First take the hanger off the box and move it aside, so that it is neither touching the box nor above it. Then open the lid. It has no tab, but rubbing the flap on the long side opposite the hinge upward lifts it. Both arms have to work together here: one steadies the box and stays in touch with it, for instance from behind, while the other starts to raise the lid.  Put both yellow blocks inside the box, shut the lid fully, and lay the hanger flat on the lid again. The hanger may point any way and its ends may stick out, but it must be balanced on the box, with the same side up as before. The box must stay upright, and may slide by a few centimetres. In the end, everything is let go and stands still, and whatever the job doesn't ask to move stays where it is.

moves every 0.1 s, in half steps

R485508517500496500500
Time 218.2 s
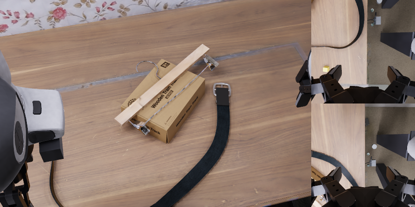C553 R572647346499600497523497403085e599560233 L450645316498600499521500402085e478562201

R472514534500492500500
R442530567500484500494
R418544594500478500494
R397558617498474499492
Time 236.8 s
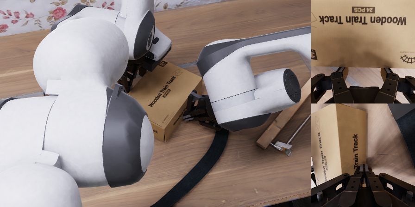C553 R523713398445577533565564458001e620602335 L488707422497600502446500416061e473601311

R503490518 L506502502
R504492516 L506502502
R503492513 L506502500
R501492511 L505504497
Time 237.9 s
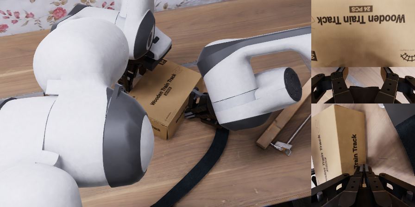C553 R524712400447577535564564458001e619600334 L488707423497600503446501416061e473601311

R496432501e460402458 L505504495
R490416497499496502499e444376441 L506506493
R488408497499494502499 L508508492
R488406499500492500499 L513510489494504498500
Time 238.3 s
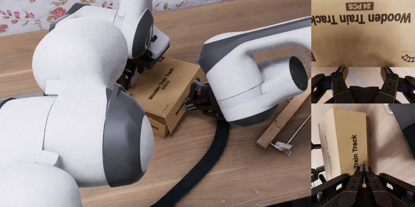C553 R524702401446576535564565458001e614588328 L487706424496600504447501415061e473601311

R485408502501494498499e401370415 L516510488494504498500
R480412505e395384413 L518510486494504498500
R477418508501496498499 L516510488494504498500
R477424508 L511508491494502498500
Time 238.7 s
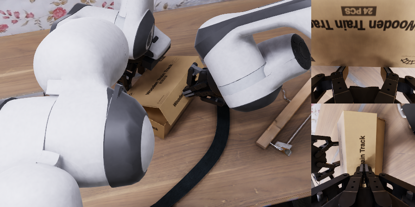C553 R521690402446577534566564460001e602573318 L488707424496600504447501415061e474601311

R479438507 L511508491495502496500
R487454503 L510506492
R505464491 L505506495
R521470483494498500499 L502504499
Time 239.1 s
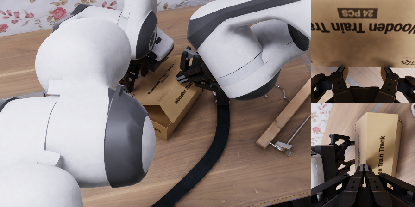C553 R517680404445576535565565461001e594566309 L490707422496600502446499416061e474601311

R539466473494498500499 L490502508
R554462463494498498499 L480500513
R562472457494498498499 L474498520
R561486453 L470496525
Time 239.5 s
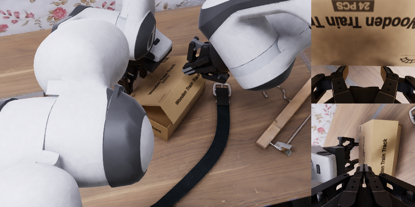C553 R522672403444576534565565462001e591561300 L488708422497600501446499416061e473602311

R558522454 L477496523
R556556455 L484496520
R557588458 L491496516
R560606463 L496496515
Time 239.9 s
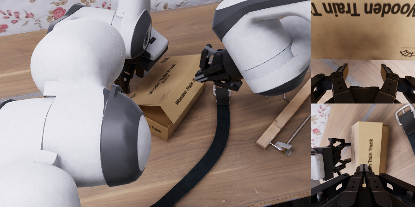C553 R529676399446577534566564460001e591560297 L486708423497600501446499416061e473603311

R544612477 L496496515
R524614490 L496496515
R493606504 L494496513
R466596518498498506499 L495498509
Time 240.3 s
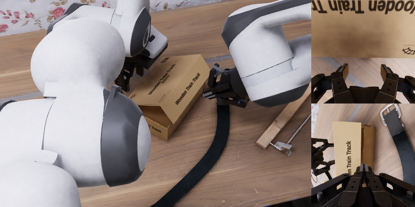C553 R533689398447578533567563461001e598565307 L486708424497600501446500416061e473604312

R456578523498498506499 L495500505
R456568523
R473552515
R487538509
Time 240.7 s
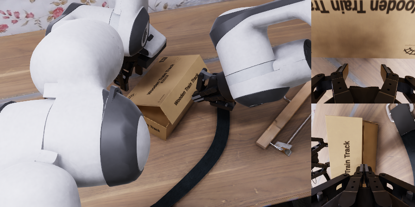C553 R527696401445577533566564461001e602573317 L485708425498600501446500416061e472604312

R498528501
R502524499
R504522495
R504522495
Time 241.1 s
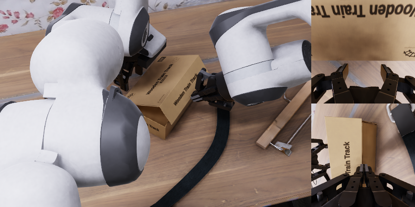C553 R527697401445577533566564460001e603574319 L485708425498600501446500416061e472604312

R502520494
R501516496
R501508498
hold
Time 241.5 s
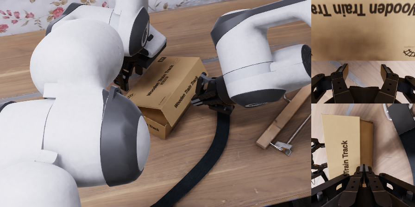C553 R527699401445577532566564460001e604576321 L485708425498600501446500416061e472604312

hold
R499496502
R500496500
hold
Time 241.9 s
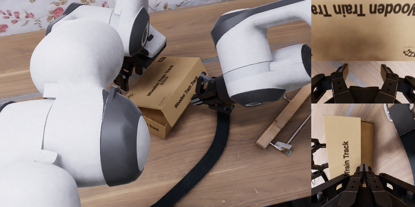C553 R527699401445577532566564461001e604576321 L486708425498600501446500416061e472604312

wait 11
R508498488
R517500478
R519514476
R522526481
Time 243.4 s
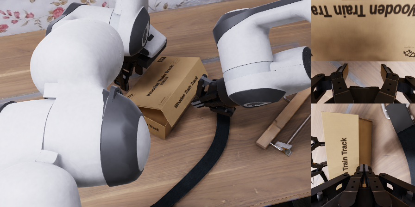C553 R528699398446577533567563461001e605576321 L486708425498600501446500416061e472604312

R510536494
R492542508
R477538523e493542542
R469532531e481538540
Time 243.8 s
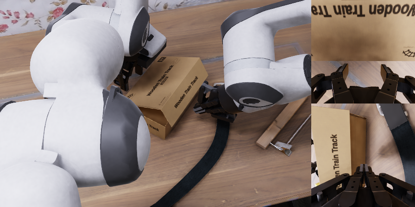C553 R529703397446578532567563461001e606579323 L485708425497600501446500416061e472604312

R468508533 L481486495500498500500
R469484529 L460472493500496500500
R476464528 L428464484500492500500
R479452523e463460467 L404458473501488498500
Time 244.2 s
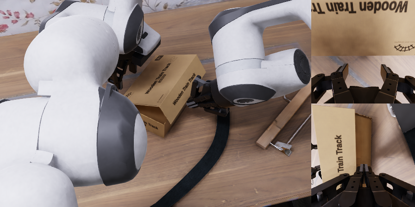C553 R524701402445577533566564461001e603579324 L480704424496600502448499414061e470601311

R477434516e443438445 L375466457499484498500
R475422510 L358474444499484496500
R470416510 L351482438501482496500
R466410511 L350486436502482494500
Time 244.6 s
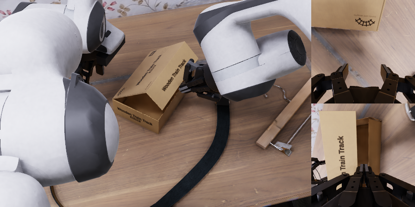C553 R519690406444576534565565462001e596572318 L457700417497600499457498410061e462593306

R458414515 L354486437504482495500
R455422519 L357486438504482495500
R447432525 L361484441503482497500
R441440533494502500499 L362484443503482497500
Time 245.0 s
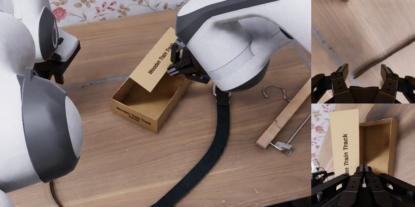C553 R511677409445576535566565462001e587566310 L432698407498600498467497406061e454587300

R434452542494502500499 L371486450505484497500
R431462547494502500499 L379488456505486497500
R438474543494500500499 L398496465505488497505
R446484539493500502499 L416502475505490497505
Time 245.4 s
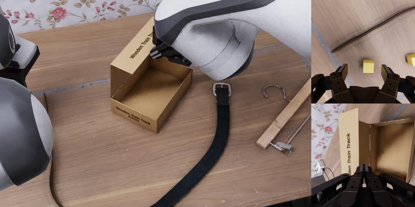C553 R501668414445576535566565462001e581566309 L412696398499600498476497403064e448584296

R475490522491500502499 L444524486505494497500
R503492511492500500499 L466542497
R533490495492500498499 L486552506
R553484481492500498499 L496556513
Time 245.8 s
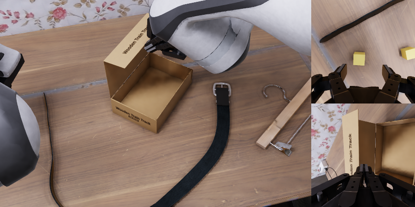C553 R499665416445576535565565462001e580566308 L406699394500600497478498402066e445584295

R582486460488502490499 L500544521
R606494440483504485499 L500532523
R631514439479506480514 L499520525
R647532443478508475500 L499514525
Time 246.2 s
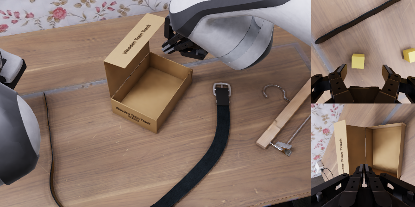C553 R511664412449580532568560458008e582562301 L406702394500600497478497402066e445585296

R665552459475510470510 L499512525
R675568468474510468500 L499512525
R679576475472512467506 L500512521
R680580479469512469508 L500510516
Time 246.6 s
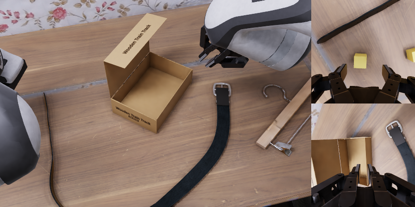C553 R535672409463589526574545450019e585559297 L406703395500600499478499403066e445586297

R677578483471512469514 L498506514
R675578484471512469508 L497502510
R672580487471512469515 L496500505
R671584489471512469508
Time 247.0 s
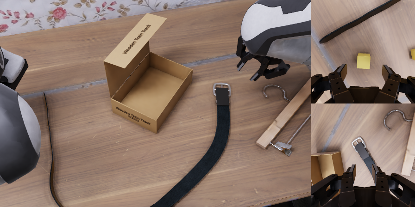C553 R561681407478596517577527442035e589560299 L406704397500600500477500403066e444587298

R668584493471512469514
R665582496471512469507
R647580501474512472512 L501498496
R632578503476512475506 L503498497
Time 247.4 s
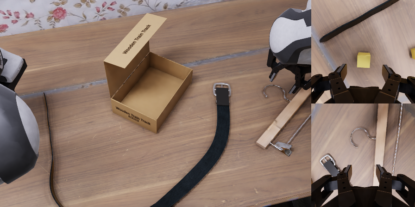C553 R584691406493599507576510436049e593563304 L406704397500600500477500403066e444588298

R596584504481510480505 L503498497
R569592505485508487500 L503498497
R541586503488504490500 L501498496
R526576505491504493500 L501498496
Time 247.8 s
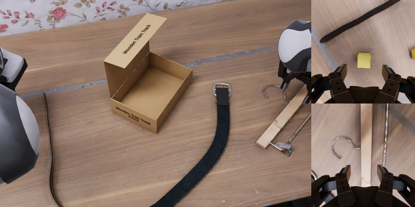C553 R593701405497600501575502434051e595567311 L406704397500600500477500403066e444588298

R519554507495504495500 L501498496
R518534509497504495500 L501498496
R518522509500502494500 L501498496
R519516507500502494500 L501498496
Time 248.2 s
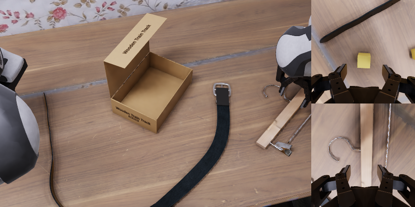C553 R593705406497600500575502434051e596569314 L406704397500600500477500403066e444588298

R519516505498502493500
R518516503498504493500
R516516502497504495500
R510512503
